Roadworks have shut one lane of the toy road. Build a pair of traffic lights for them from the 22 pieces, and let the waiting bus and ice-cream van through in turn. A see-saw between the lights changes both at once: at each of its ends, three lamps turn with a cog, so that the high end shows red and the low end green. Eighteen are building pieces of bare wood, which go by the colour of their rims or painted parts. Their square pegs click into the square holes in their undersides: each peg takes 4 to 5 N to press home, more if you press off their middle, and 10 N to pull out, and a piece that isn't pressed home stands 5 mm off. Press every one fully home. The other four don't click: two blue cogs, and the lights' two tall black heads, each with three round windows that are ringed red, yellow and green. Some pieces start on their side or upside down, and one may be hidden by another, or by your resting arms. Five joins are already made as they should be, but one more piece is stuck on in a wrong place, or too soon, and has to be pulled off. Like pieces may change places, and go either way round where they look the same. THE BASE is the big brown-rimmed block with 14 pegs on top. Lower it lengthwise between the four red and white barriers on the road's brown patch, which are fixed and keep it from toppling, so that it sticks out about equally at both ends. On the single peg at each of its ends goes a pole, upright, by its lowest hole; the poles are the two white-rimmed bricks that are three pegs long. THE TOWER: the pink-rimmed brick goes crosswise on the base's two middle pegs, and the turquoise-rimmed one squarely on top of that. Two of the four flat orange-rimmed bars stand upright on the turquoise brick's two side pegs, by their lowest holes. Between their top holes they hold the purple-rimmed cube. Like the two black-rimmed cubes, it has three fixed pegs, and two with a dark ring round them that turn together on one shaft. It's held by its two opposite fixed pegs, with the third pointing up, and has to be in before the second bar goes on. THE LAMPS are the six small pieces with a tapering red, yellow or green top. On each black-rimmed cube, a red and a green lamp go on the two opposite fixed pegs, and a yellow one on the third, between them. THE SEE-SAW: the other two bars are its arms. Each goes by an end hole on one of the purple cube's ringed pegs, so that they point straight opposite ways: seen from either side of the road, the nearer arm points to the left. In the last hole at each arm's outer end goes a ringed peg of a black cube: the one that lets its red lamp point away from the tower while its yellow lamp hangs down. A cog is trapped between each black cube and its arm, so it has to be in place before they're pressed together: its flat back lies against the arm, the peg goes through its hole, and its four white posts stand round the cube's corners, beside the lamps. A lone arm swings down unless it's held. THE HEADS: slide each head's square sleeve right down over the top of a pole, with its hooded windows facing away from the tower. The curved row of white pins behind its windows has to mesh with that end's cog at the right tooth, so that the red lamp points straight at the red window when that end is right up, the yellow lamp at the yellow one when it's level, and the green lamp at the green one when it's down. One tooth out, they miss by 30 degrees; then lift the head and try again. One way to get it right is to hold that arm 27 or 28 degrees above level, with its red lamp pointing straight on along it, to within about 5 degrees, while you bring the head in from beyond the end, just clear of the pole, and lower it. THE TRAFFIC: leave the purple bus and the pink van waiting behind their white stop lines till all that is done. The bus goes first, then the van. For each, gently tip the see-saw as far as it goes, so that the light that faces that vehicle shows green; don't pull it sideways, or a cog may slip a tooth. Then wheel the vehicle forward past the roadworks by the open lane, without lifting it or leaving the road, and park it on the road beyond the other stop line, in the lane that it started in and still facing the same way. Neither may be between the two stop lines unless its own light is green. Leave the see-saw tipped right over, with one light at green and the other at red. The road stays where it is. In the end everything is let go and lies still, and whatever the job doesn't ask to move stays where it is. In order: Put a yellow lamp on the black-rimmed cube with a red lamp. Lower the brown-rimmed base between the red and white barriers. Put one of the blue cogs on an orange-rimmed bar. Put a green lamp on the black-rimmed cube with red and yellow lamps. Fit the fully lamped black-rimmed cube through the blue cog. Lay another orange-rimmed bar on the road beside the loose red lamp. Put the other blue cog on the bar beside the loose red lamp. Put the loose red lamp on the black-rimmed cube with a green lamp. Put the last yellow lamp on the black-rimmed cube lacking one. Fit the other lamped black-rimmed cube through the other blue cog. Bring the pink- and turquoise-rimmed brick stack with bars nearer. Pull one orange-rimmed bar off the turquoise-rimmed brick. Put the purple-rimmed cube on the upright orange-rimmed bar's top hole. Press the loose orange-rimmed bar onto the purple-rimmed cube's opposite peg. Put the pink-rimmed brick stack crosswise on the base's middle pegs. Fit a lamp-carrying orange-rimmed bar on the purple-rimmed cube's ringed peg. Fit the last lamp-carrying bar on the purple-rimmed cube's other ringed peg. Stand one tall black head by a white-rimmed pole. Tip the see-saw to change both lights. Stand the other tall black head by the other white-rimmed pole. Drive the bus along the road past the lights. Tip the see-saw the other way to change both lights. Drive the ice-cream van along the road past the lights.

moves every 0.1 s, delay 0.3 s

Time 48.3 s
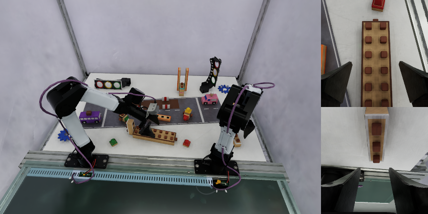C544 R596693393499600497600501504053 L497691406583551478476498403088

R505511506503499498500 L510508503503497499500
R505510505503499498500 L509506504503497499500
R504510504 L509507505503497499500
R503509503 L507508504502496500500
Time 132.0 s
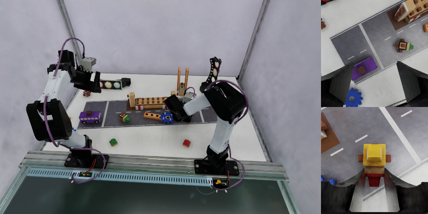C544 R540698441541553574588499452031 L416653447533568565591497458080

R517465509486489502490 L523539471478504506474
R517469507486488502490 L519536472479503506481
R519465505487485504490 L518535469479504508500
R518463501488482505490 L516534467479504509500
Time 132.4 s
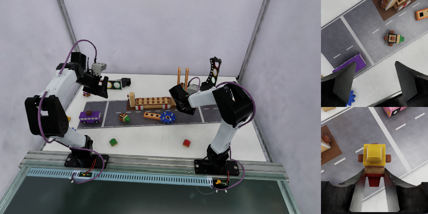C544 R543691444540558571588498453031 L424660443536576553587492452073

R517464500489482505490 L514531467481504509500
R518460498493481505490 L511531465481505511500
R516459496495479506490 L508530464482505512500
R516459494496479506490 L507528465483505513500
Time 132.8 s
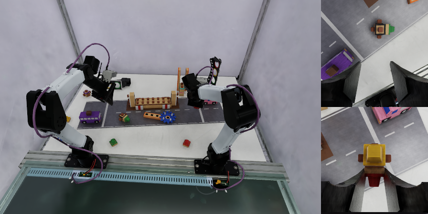C544 R554683445531570564592495461031 L434668436536587535582488444054

R516454493499478506490 L504527463483505514500
R514452492502476505490 L502525462483505516500
R511454490504476505490 L499523462484505516500
R511452487507475504490 L497523461485506518500
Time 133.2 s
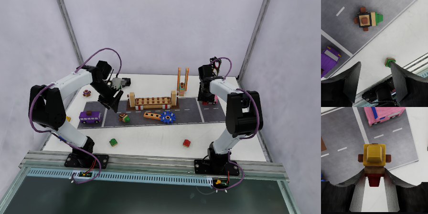C544 R562676444521576562596497471031 L439674429532592522578487439054

R510450487509474503490 L494522460486507519500
R506453488510476502490 L492519463487506518500
R505453488513476501490 L490518461487508521500
R502456488515476500490 L487516461488508522500
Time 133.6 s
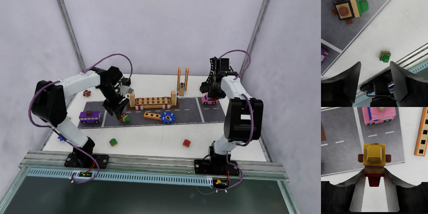C544 R572666440507577564599501488031 L444680420522597508573489432054

R499462491513479500490 L486514466490507520500
R495466495513482499490 L482513468491506520500
R491470500512484499490 L480511472493505519500
R492474500511487500490 L480511473494505519500
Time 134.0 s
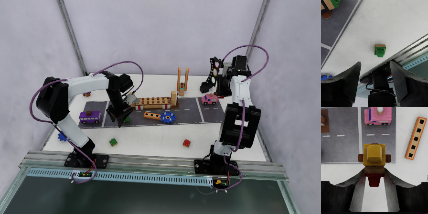C544 R577658436497573569600503502031 L446684412511599499567492426054

R493476501509491500490 L481512477494504517500
R492478502508493500490 L481512482496502514500
R491480503507494500490 L481512486496500512500
R491480503506495500490 L482511487497500511500
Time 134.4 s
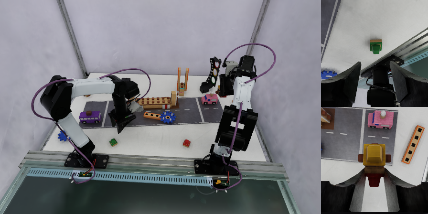C544 R579654434489568573599502513031 L446687405498600494560496420054

R492480503506495501490 L485509490498500509500
R492480503506496501490 L486510492498500508500
R492480503506496501490 L487511493498500508500
R493480503506496500490 L487510493498499507500
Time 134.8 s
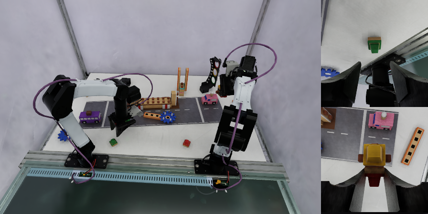C544 R579654434488567573599501515031 L444690402492599492558498419054

R493480503506496500490 L487507493498499507500
R493480503506496500490 L487504493499500507500
R493480503506496500490 L487503494499500507500
R493480503507496501490 L487503493499500507500
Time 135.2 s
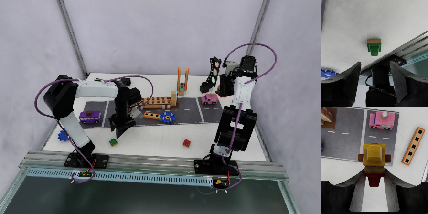C544 R579654434487567573599502516031 L444692402491599491558498419054

R494481503506497500490 L487503493498499507500
R494485503505497500490 L487503493498499507500
R496486503505498500490 L486502493498499507500
R496486503505498500490 L486502493498499507500
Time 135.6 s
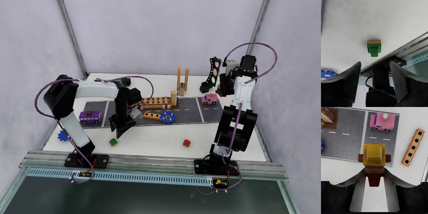C544 R578653434486566574599501517031 L444692402491599492558498419054

R496486503505498500490 L486502493498500507500
R496486503505498500490 L486502493498500507500
R496486503505498500490 L486502493498499507500
R496487503504498500490 L486502493498499507500
R497489503503498500490 L486502493498500507500
R498494502 L486502493498500507500
L486502493498500507500
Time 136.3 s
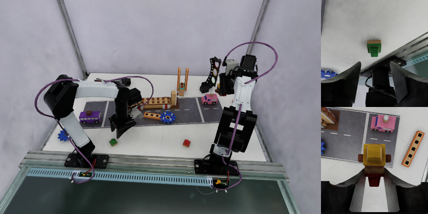C544 R578652434486565574598501518031 L444692402491599492558498419054

L486502493498500507500
L486502493498499507500
L487502493498499506500
L490501494498499505500
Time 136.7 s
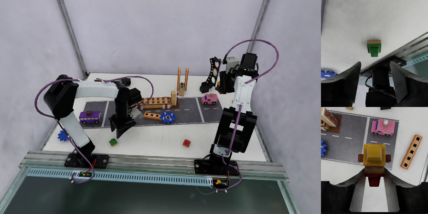C544 R577649434485563576598500519031 L444692402491599492558499419054

L492500495499500504500
R500502500 L493499496499500504500
R500502500 L493499495499500504500
R500502500 L493499495498499504500
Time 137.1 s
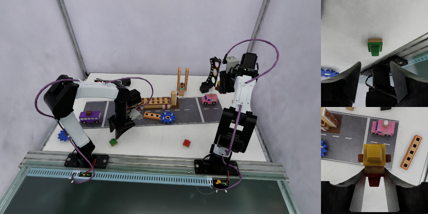C544 R577648434485563576598500519031 L442693401489599491558500419054

L494499495498499504500
L493499495498499504500
L494499495498500503500
L494499496498500503500
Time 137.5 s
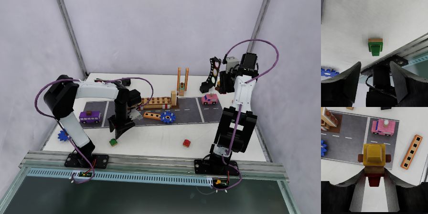C544 R577649434485563576598501519031 L442693401488599492558500419054

L494499496498500503500
L493502495498500503500
L493505495498500503500
L491512493498500503500
L491517493499500503500
L493521494
L495521496
L498516498
L499514499
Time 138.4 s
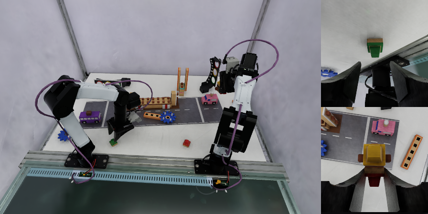C544 R577649434485563576598501519031 L440696399486598490558500419054

L499512500
L498511499
L498511499
L498511499
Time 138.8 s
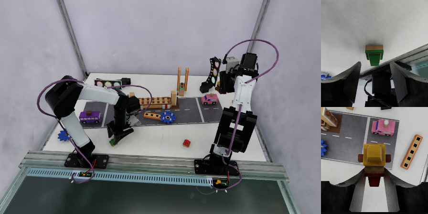C544 R577649434485563576598501519031 L439701398486598490558500419054

L498511499
L497509498
L497508499
L498505499
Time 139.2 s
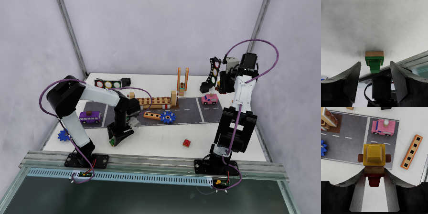C544 R577649434485563576598501519031 L439704398486599490558500419054

L497504499
L497502498
L497501498
L496501498
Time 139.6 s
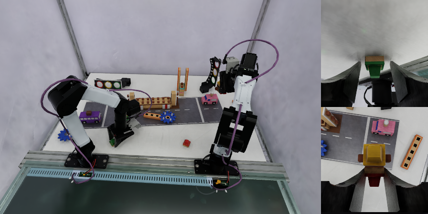C544 R577649434485563576598501519031 L439706399486599490558500419054

L496501498
L496501498
L496501498
L496501498
L496501498
L497500498
L498500498
hold
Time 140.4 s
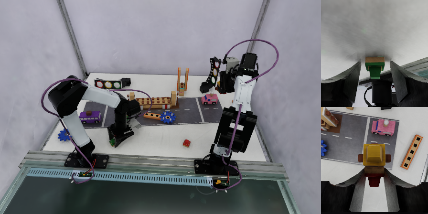C544 R577649434485563576598501519031 L439706399486599491558500419054

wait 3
L500499499499500501460
L499499499499500501460
L499499499499500501460
L500499499499500500471
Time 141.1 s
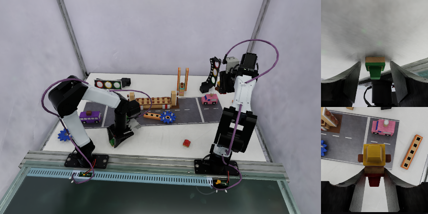C544 R577649434485563576598501519031 L439707398485598490558501419049

L500499500500500500471
L500499500500500500471
hold
hold
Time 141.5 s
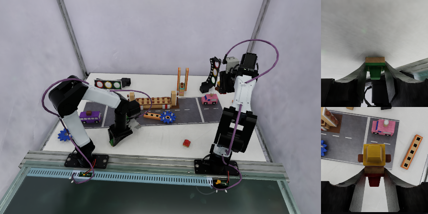C544 R577649434485563576598501519031 L439707398485598490558501419030

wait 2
R497502505501498500490 L500496500
R493504509502495500490 L500492500502500498490
R483508519504489499490 L500482501502500498490
R474510528507483498490 L500472502503500497490
R466511534509479497490 L501463506501500497490
R465509535512478497490 L503457511499501497490
R473504529511482497490 L504463513498501497490
R472502526512483497490 L500461515495502496490
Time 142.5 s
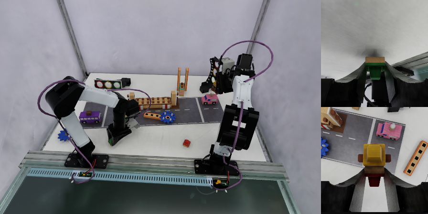C544 R572653439477563574596501529031 L437703397485598491559501419030

R470501525513482497490 L497459516492503494490
R469503522512483498490 L498459517491503493490
R466506521511482498490 L500459519490505489490
R464506520511482499490 L500460518489507486490
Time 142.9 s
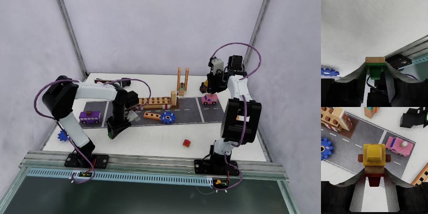C544 R565656446466560573590497544031 L438695401486599491559500419030

R466504518511483499490 L501464516490507485490
R462505515512482499490 L503466518493507481490
R460506514513481499490 L505469518495508479490
R464504512512483500490 L505474516496508480490
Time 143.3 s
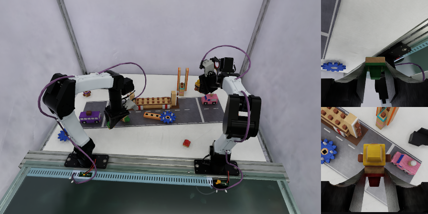C544 R555660451455555570581492558031 L438683407493598484558491419031

R461505510512482500490 L508477520499508478490
R460505508512482500490 L510479521502508477490
R462503506512483500490 L510482520503507478490
R459505503512482501490 L511482524506507477490
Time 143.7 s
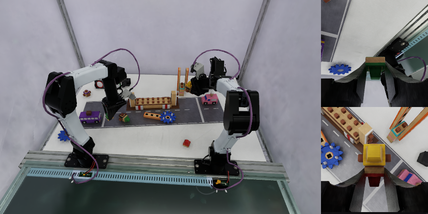C544 R543664455442550564568486572031 L437674414508598480553479418031

R458506501512482501490 L512482525508508477490
R462505500511484501490 L512484525508507478490
R459506496511482502490 L513484527511507478490
R459505494512482502490 L514485530513507477490
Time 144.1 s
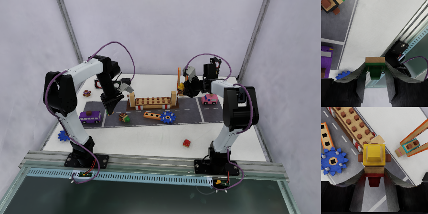C544 R532668456432546558556480581031 L438670419523596481546472415031

R462504494512483502490 L514485530514506479490
R460505490512482502490 L514484534517506478490
R459505488513482503490 L514483536519506478490
R463504488512484503490 L514483535518506479490
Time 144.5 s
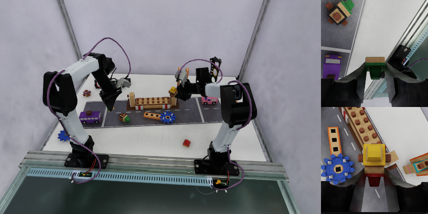C544 R520672455423542549542475587031 L439668424536592484538470412031

R461505484511483503490 L514482536520506479490
R461504482512482504490 L514480536522507480490
R464503483511484504490 L513480535522507481490
R464506479511483504490 L513480535524507481490
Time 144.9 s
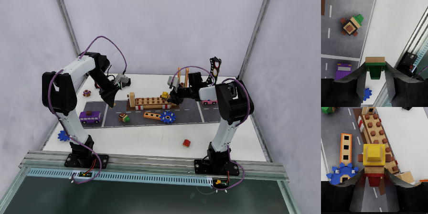C544 R509676451416538538527468591031 L440667430547588491532473409031

R464506477512482504490 L513479535525507480490
R470502480511485504490 L512480531523507482490
R475501482509487504490 L513480530525507482490
R480499485508489504490 L514480531527508481490
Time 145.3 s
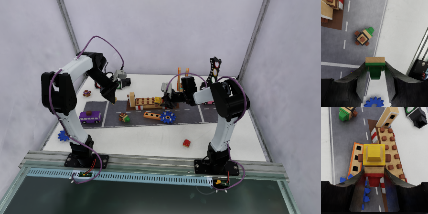C544 R498679446410533527513462591031 L442666438557582500525482405031

R486497490506493503490 L515480531530510480490
R491498492504495502490 L515478533532510480490
R495498495503497502490 L518479531533511480490
R497498497502498502490 L520479528534512480490
